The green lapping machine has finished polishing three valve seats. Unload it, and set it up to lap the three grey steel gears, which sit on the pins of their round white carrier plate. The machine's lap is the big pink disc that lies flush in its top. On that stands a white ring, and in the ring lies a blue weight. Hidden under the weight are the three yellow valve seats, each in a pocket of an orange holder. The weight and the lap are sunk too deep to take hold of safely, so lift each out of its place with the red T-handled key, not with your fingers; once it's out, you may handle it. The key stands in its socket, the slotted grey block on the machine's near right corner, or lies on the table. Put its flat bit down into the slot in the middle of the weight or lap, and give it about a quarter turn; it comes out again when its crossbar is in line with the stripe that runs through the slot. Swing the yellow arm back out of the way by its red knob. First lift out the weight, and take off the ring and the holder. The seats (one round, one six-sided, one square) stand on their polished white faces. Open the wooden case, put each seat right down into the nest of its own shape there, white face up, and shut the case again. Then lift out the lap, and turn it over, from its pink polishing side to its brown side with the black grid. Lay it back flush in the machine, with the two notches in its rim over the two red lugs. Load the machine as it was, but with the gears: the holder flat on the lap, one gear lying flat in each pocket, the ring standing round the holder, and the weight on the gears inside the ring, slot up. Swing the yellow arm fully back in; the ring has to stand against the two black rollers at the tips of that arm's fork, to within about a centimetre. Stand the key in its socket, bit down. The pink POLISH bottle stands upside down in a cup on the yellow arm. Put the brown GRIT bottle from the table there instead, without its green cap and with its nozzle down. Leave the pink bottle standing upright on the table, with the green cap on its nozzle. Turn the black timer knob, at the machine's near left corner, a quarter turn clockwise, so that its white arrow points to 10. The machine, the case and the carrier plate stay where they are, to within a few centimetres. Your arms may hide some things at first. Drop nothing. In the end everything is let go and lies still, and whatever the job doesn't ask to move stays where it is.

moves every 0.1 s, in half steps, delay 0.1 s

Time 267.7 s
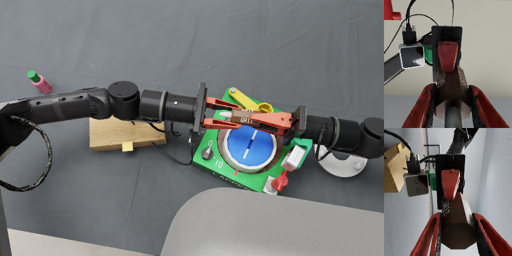C572 R531645300401500515500400499030 L526646301599500485515501599030

L500500500500500500514
L500500498500500498510
R503496495
R503498495
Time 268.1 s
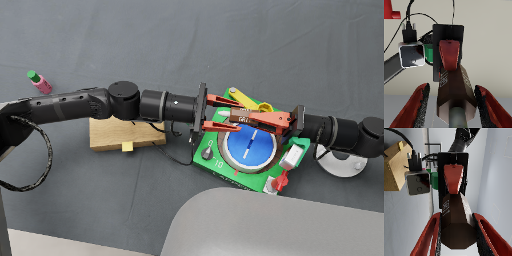C572 R531645300401501516499400499030 L526645301599500485515501599042

R504498497
hold
hold
hold
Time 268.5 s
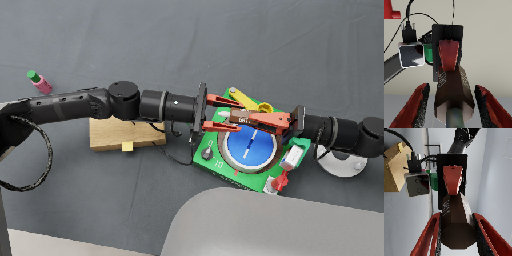C572 R531645300401500515499400499030 L526645301599500485515501599042

L481500509
L464500516
R519496505 L447500523514510508500
R540494509502498500490 L434500530525518516500
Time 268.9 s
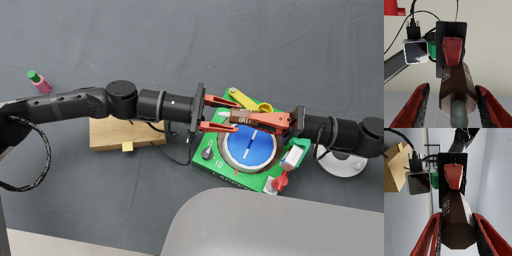C572 R531645299401500514500400499030 L522645301598500480520499598042

R537496516521478482490 L440498527547534524490
R526494520541458465490 L449504511560548530490
R511484531557446456490 L452506506567554533494
R498478533563438455490 L457506499565556533500
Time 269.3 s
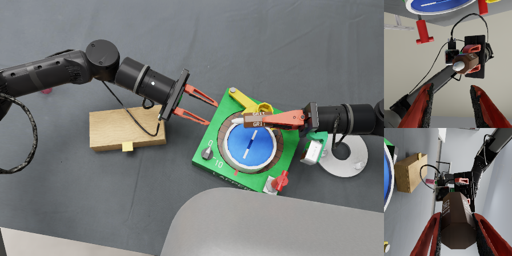C572 R539647300402520491483404476030 L510647303584531456552470580033

R494478536563436455490 L457508497564556531500
R492478536561434455490 L457512495564556531500
R487482533561434453490 L456514493565558533500
R483484531561434453490 L457514495564560531500
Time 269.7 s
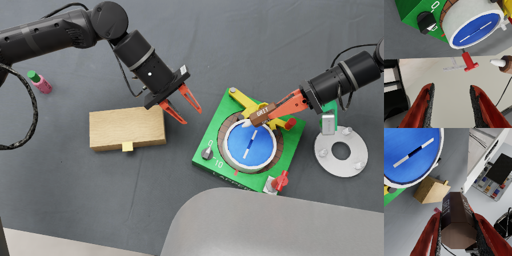C572 R542647305427559467476431432030 L499651302552571452585461535033

R480488526561432453490 L459514499564560531500
R482492523561432453490 L461514499564558531500
R483498521559432455490 L469512497562558532500
R485504519559432455490 L473510499562556532500
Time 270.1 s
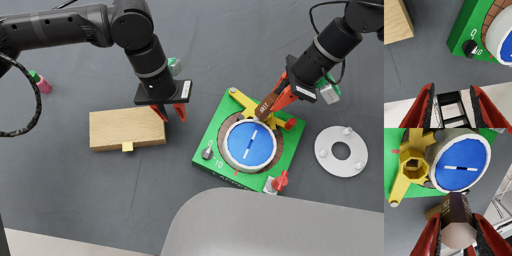C572 R543648310468591474498472404030 L490654302516596477596480480033

R491514516553438456490 L482508503547542522500
R492520514548442461490 L489506508529530513500
R500524510527464479490 L491504508514514508500
R505526505509486492490 L498502500504504501500
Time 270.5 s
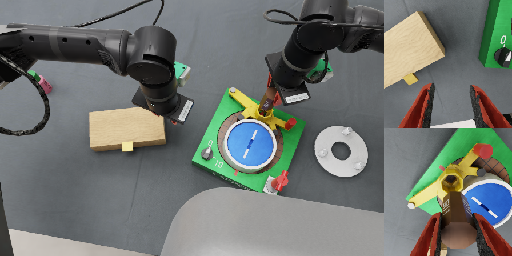C572 R543651314499600499530500405030 L487655303501600499590499457033

R509522503
R505512503
R503504504
R503500504
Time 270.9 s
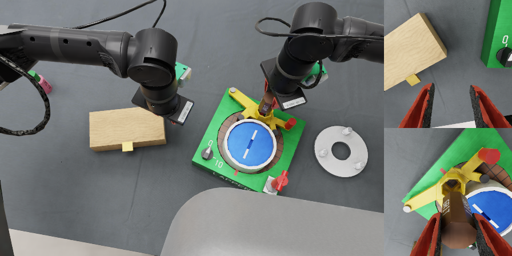C572 R544654314500600499532499405030 L487655303501600500590499457033

R503500504
R503500504
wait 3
R502508502
R505514503
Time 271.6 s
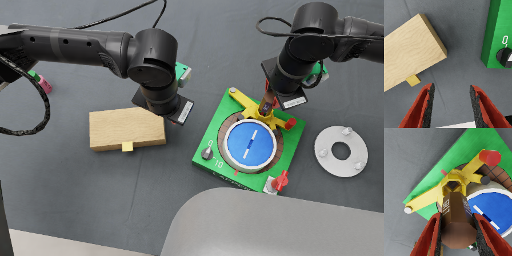C572 R545654314501600500532500405030 L487655303501600500590499457033

R505520503
R504526501
R502522500
R500514500
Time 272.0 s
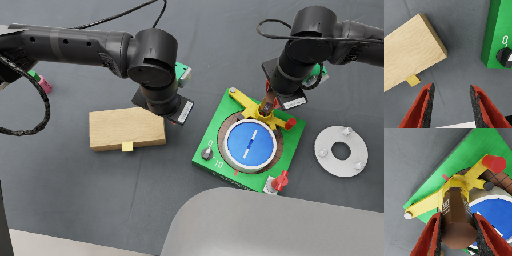C572 R546659314501600500532499405030 L487655303501600500590499457033

R496508501
R494506501
R492502499
R494502501
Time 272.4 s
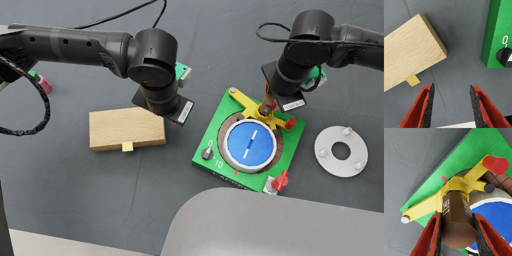C572 R546659315501600500532499405030 L487655303501600500590499457033

R496500501
R496500501
R496500501
R496500501
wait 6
R499502496
R499502494
R501502496
R504502497
R504502497
hold
hold
hold
R500502498
R495504497
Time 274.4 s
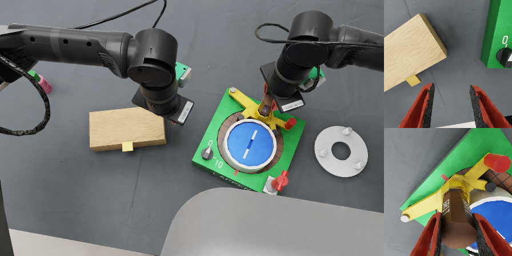C572 R545660314501600500532500405030 L487655303501600500590499457033

R496506499
R498508498
R500510500
R502510502
